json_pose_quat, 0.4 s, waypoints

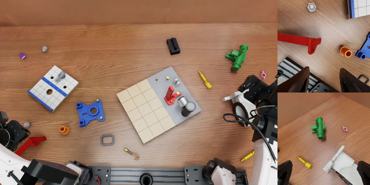R 286 -384 260, 74 -35 -58, -53 -83 -18, 94. L 133 444 174, 21 -3 -98, 65 -74 17, 43. Camera 25 33 888, 36 0 -93, 0 -100 0
{"right": {"position": [0.286, -0.384, 0.260], "rotation": [0.049, 0.840, -0.291, 0.454], "gripper": 0.094}, "left": {"position": [0.133, 0.444, 0.174], "rotation": [0.053, 0.929, 0.355, 0.093], "gripper": 0.043}}

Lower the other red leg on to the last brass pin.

{"left": {"position": [0.117, 0.507, 0.153], "rotation": [0.057, 0.806, 0.588, 0.031], "gripper": 0.044}}
